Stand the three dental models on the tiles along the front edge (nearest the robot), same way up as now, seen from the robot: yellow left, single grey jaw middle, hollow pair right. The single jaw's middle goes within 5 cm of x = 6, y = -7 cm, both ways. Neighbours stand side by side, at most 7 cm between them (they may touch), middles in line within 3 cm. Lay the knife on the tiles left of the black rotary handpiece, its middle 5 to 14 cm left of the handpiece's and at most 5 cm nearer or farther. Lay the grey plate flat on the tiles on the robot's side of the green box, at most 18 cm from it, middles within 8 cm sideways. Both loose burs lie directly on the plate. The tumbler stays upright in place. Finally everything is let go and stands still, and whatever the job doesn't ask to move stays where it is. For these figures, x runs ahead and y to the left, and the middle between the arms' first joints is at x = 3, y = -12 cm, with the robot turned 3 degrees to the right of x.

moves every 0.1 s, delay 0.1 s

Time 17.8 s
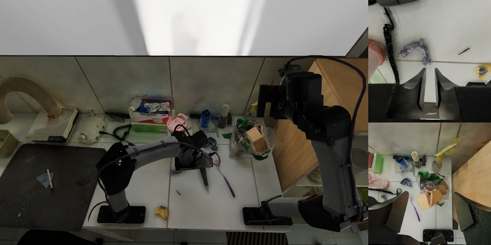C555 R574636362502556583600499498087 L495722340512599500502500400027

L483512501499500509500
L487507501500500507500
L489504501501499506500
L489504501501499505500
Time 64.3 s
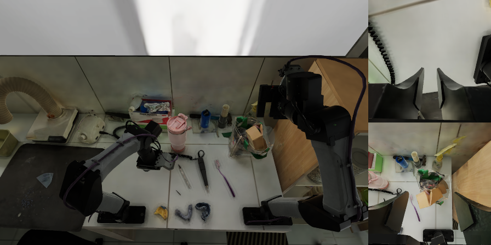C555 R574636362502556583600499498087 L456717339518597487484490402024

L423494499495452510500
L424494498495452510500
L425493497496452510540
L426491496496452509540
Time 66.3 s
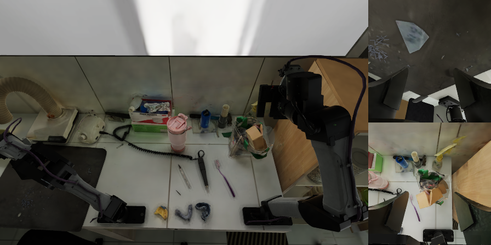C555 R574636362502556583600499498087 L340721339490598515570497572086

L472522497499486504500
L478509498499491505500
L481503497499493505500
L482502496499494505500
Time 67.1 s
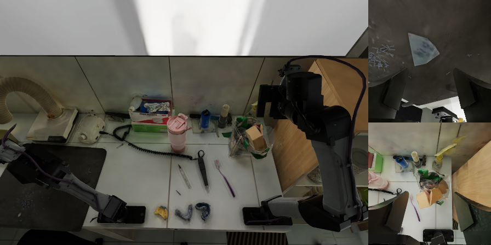C555 R574636362502556583600499498087 L333728338487598513559498580086

L494499499
L498498500
hold
hold
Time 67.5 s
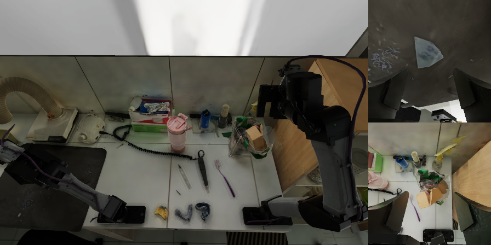C555 R574636362502556583600499498087 L331728338484598511558500582086

hold
L496509502501501502500
L491518503502501504500
L496527501501501502500
L505536497499501498500
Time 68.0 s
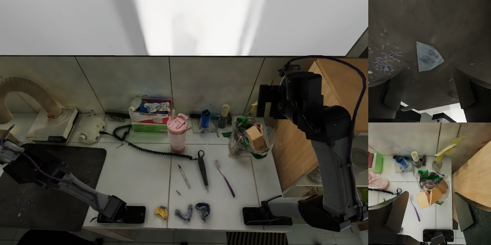C555 R574636362502556583600499498087 L329729339480597513557501582086

L509533495498501496500
L509527495498501496500
L507519496499501497500
L508516495499501497500
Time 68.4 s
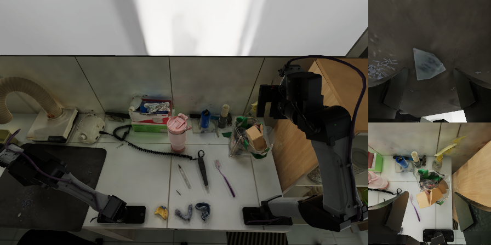C555 R574636362502556583600499498087 L329736338481597513557500582086

L509515495499501496500
L510514495499501496500
L510512495499502496500
L510511496499502496500
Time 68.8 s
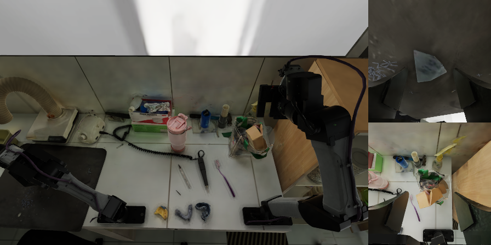C555 R574636362502556583600499498087 L329737338481597513557501582086

L510511496499502496500
L510511496499501496500
L508509496499501497500
L505506498
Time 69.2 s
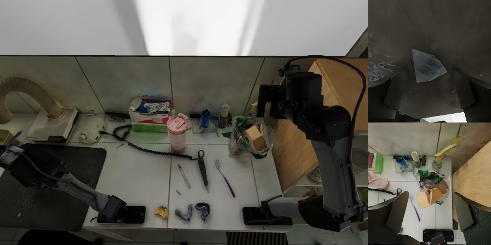C555 R574636362502556583600499498087 L330739338483598512557500582086

L503503499
L503503499
L503503499
L503503499
L503503499
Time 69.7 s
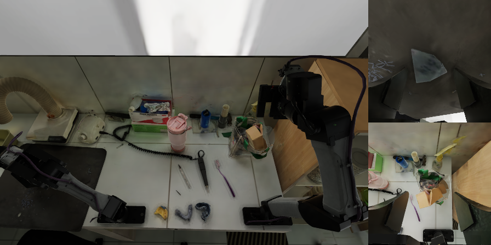C555 R574636362502556583600499498087 L331739337483598512557500582086

L503503499
L503503499
L503503499
L503503499
L503503499
L503502499
L503501499
L503501499499501499495
L503501499499501499495
L503501499499501499492
L503501499499501499492
L503501499499501499492
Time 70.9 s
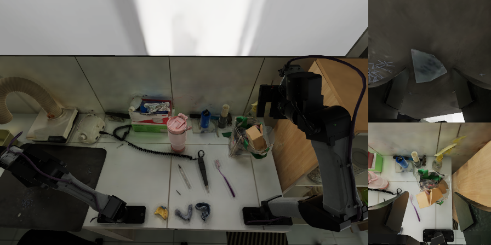C555 R574636362502556583600499498087 L331739337483598512558499582079

L503501499499500499492
L503501499499500499492
L503501499499500499492
L503501499499500499492
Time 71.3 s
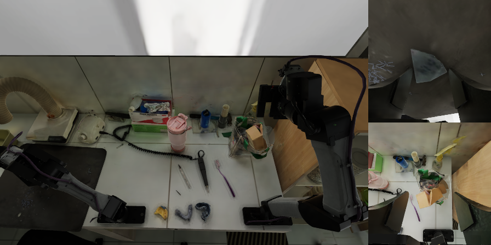C555 R574636362502556583600499498087 L331739337483598513558499581068

L503501499499500499492
L502501499499500499492
L502501499499500499492
L502501499499500499495
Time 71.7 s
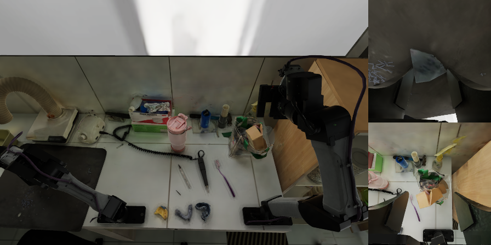C555 R574636362502556583600499498087 L331739337483598513558499581062

L502501499499500499495
L501497500499500500506
L501493500
L501489499
L500485498
L500485498
L500485499
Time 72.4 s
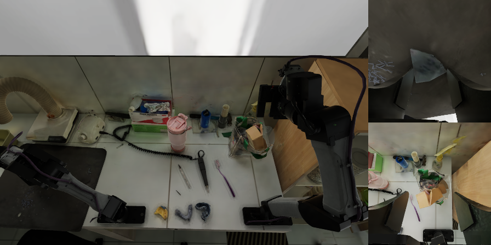C555 R574636362502556583600499498087 L331739337484598512558499581062

L499485500
L498485500
L497485501
L497485501
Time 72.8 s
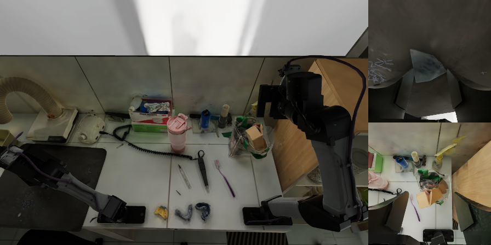C555 R574636362502556583600499498087 L332739337485598511558500581062

L495486502
L493487503502499503500
L494489503502499503500
L496491503502500502500
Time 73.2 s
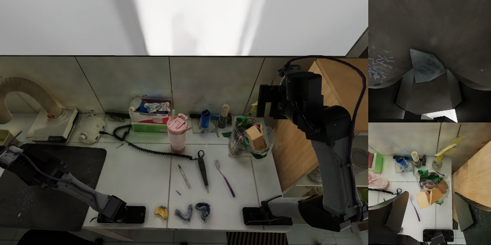C555 R574636362502556583600499498087 L332738336486598511558500581062

L498494502
L498494502
L498494502
L498495502
L499495502
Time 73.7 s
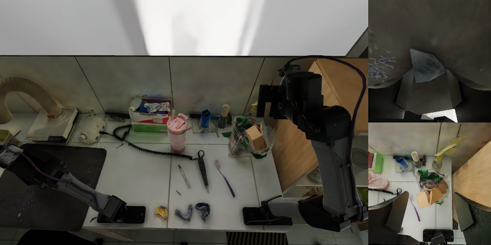C555 R574636362502556583600499498087 L331737337485598511558500581062

L499496501
L499498501
hold
hold
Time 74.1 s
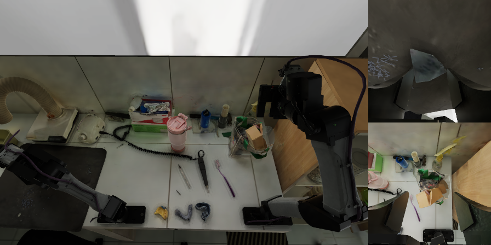C555 R574636362502556583600499498087 L331736337484598511558500581062

hold
L507488501499500500500
L514475501498500499500
L535463504498503500500
L554458510498505501500
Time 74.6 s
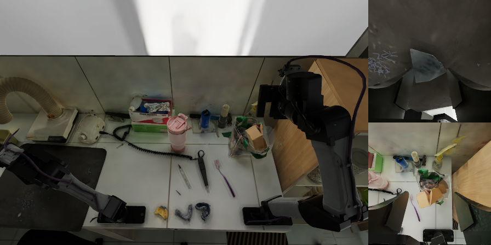C555 R574636362502556583600499498087 L332732337484598511559500581062

L577466512497507500500
L589480510495507497500
L593496506494506495500
L592504503493505495500
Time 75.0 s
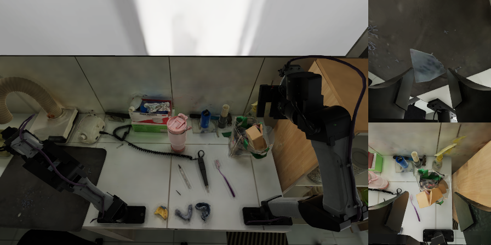C555 R574636362502556583600499498087 L354716343481597515567502574062

L591508503494505496500
L589508505494505497500
L587509505495505497500
L586512505495504497500
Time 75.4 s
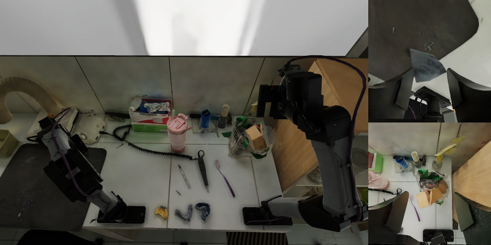C555 R574636362502556583600499498087 L384714348485598515577502564062

L586515503496504498500
L585517502496505499500
L584519504498506499500
L582521508500506500500
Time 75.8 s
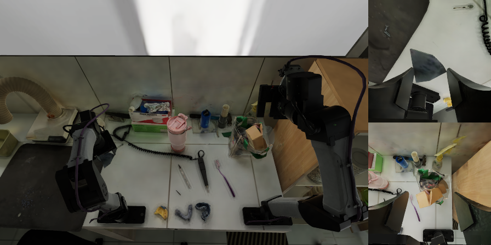C555 R574636362502556583600499498087 L413715354489598518586500551062

L579526511501507500500
L577530515502507500500
L565536516503506500500
L556542515502505501500
